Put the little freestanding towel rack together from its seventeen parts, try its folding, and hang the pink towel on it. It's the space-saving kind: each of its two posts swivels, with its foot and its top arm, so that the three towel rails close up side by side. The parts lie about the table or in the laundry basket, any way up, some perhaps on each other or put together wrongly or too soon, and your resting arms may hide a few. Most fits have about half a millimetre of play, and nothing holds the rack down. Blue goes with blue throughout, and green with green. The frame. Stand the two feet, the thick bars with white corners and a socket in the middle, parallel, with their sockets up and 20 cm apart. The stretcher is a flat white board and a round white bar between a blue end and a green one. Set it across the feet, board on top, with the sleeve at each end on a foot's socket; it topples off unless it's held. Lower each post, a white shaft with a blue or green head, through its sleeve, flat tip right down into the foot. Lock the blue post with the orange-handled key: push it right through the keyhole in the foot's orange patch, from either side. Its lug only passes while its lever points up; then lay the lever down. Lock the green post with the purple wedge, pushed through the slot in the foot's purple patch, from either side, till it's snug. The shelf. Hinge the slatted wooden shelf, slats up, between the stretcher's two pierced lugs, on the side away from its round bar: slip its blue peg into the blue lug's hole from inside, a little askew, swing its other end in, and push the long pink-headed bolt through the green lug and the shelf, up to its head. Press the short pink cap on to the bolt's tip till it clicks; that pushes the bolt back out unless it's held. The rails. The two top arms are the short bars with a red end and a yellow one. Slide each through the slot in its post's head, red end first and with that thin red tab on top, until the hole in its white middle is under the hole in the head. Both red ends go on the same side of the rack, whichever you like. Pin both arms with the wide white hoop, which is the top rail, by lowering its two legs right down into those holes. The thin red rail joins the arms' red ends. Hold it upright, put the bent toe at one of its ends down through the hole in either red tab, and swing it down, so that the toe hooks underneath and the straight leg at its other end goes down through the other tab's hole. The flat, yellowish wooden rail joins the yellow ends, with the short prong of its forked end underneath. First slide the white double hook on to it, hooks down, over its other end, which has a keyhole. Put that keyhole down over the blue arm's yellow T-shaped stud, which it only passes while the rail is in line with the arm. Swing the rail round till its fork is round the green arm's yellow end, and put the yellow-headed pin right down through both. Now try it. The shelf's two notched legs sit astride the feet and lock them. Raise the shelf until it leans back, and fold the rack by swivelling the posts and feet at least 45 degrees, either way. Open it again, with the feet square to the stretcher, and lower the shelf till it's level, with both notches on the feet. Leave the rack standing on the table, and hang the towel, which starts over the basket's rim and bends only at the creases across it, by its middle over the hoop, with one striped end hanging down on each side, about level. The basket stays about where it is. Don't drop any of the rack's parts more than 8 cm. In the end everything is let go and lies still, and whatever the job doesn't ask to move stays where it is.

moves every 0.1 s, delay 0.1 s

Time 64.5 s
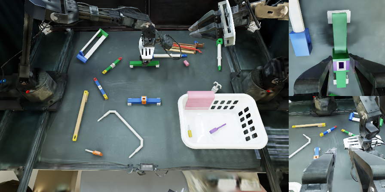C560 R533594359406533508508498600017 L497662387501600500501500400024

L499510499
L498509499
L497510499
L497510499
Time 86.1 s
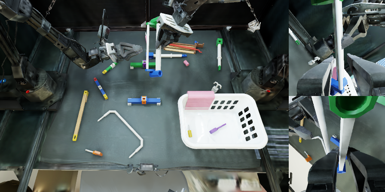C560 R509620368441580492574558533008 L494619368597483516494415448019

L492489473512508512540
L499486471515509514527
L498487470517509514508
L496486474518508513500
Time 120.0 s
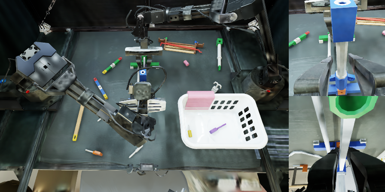C560 R497653360500587450600500499008 L496636338501525597600499499024

hold
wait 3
R499499499500500500514
R499500501500500500510
R499499501500500500507
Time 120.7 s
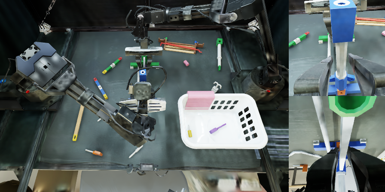C560 R497653360500586450600500499013 L496636338501525597600498499024

hold
hold
hold
hold
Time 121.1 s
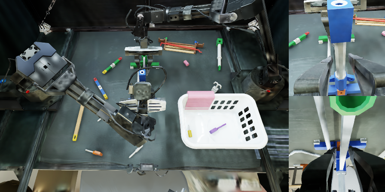C560 R496652360499587450600500499017 L496636338501524597600498499024

hold
R501502500
R500502500
hold
R500489501 L500496487
R500477502 L500493474
R502464508 L498486467496503503500
R505456513502501502500 L495482467493506507500
R512464525504503504528 L494481481490508508536
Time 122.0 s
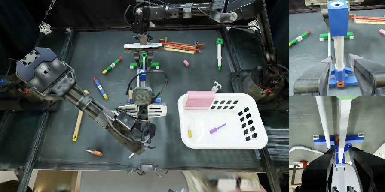C560 R497646361501586449600498499017 L496633331502526597600501498024

R517477533506504504528 L494477493489508506536
R522488538506505503516 L493476500488509506523
R516493525504503502500 L495484502492506504505
R518496523504502502500 L493486502492506505500
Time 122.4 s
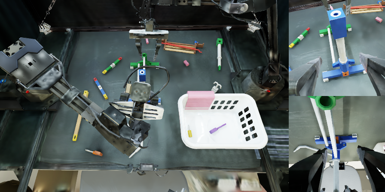C560 R502640372496589454600501494044 L494628328508537592599509488059

R523498524505501502500 L490486503491508506500
R528498530506502502500 L489483502490510506500
R521496523504503502500 L492487502493507504500
R522497522504503501500 L491489502492507504500
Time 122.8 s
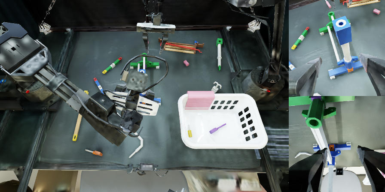C560 R508640381493591459600503491044 L492623328513547588597514478059

R526499522505502501500 L488490503491509505500
R532499526506502501500 L486486503490510505500
R523499521505502501500 L490490502493507504500
R525500520505502500500 L489492502492508504500
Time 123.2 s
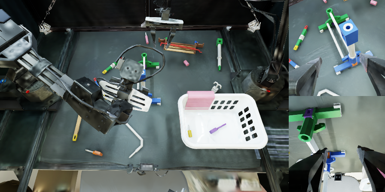C560 R516640389491593465599505487044 L488620329518555581593517468059

R530502518505501500500 L486493503492509505500
R535501522506501501500 L484491504490511504500
R526500518505502501500 L489494503493507503500
R528501516505502500500 L489495505493508503500
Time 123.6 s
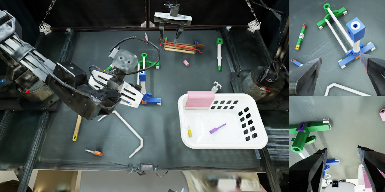C560 R525640396490595470599506485044 L484617330523564573588518456059

R532503514505501499500 L487496507492510503500
R538504517506501499500 L484494508490511503500
R529503514504501499500 L489496506493507502500
R529503512504501499500 L490498506494508502500
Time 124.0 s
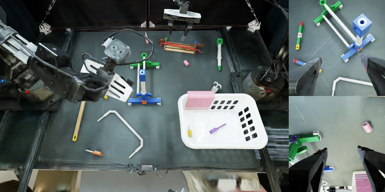C560 R535641402489597476598507483044 L479615331529571564582516445059

R534505510505500499500 L488500507493510502500
R540505512506501499500 L487498509491512502500
R531505510504501499500 L491499507494508501500
R531506508504501498500 L492500507494508500500
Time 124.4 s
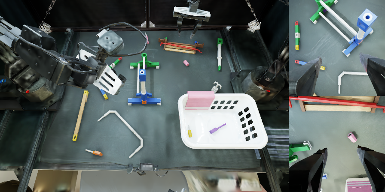C560 R545642407489598482598507482044 L475613333535577554575512435059

R535507506504500498500 L490500508494511500500
R542507507505500497500 L488499510492513499500
R532506505503500498500 L492501507495508499500
R532507502503500498500 L494501507495509498500
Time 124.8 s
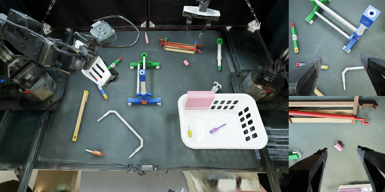C560 R556643410491599487598507481044 L472611336542580544566506425059

R536508501504500497500 L493501508495511497500
R543509501505500496500 L492499511494513496500
R532507501503500497500 L495501507496508497500
R532509498502500497500 L496500507497508496500
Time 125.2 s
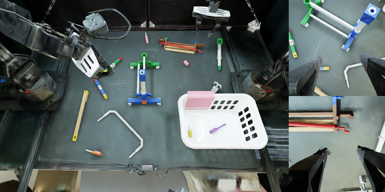C560 R567644411493600493598505480044 L469610339550580533556499417059

R536510495503499497500 L495500508498511495500
R544511495504499496500 L495498512497512493500
R531509496502500497500 L497500509498508495500
R530510493502500497500 L499499508499507494500
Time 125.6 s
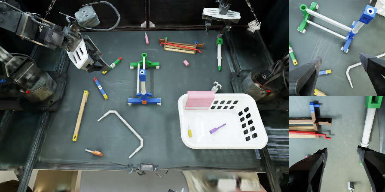C560 R579646411496600498598504480044 L466607343560576524546493411059

R535512490502499496500 L498500509500509492500
R542513489503499495500 L497497512500510490500
R531511491501499496500 L499499508500507493500
R516508494 L498497510502507491500
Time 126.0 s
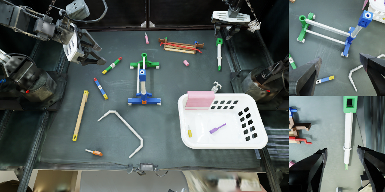C560 R590648409499600502598501480044 L465605346570569518535489407059

R506507495 L495494513504510487500
R503506495 L497496510503507490500
R503506495 L497495510503505490500
R503505496 L496497507505506490500
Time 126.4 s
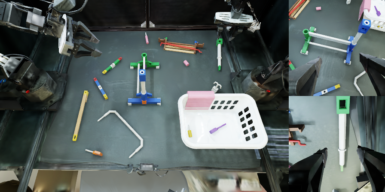C560 R592648409500600502598501481044 L462601351580558514525488404059

R502505497 L497494509505505489500
R502504498 L500499506503503494500
R501503499 L500501504503503495500
R501502499 L499501503503502496500
